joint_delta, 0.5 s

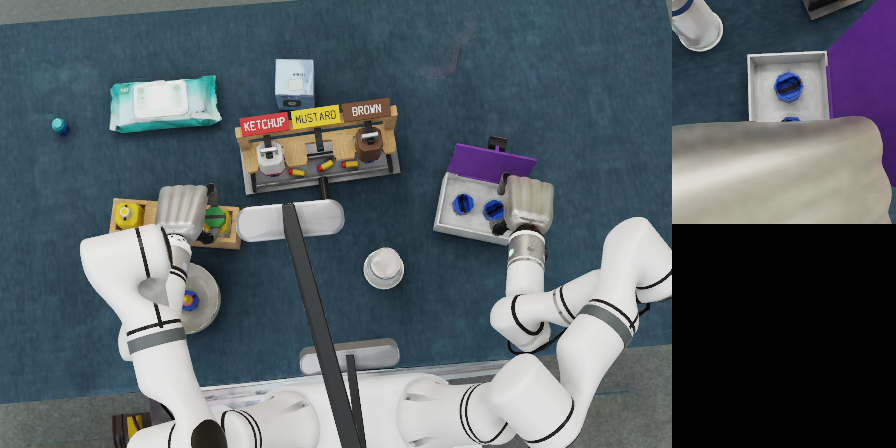R joints 42 -77 1 -126 -16 95 -38, 333 -296 104, 17 46 -87, 93 -36 -1, 50, tips -20 90 127, -33 136 146, -32 81 87, -42 81 67, -56 83 54. L joints -83 -85 41 -119 21 91 -5, 370 209 118, -2 -43 -90, 100 -8 2, 35, tips -3 93 122, 13 128 146, 18 80 84, 35 78 77, 50 82 63. Camera 63 27 1569, 18 -2 -98, -11 -99 0

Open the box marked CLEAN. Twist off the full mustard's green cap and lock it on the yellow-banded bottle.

R498430558540569564503497t500500499i500501500 L512516563552617469468465t500500500i500500500
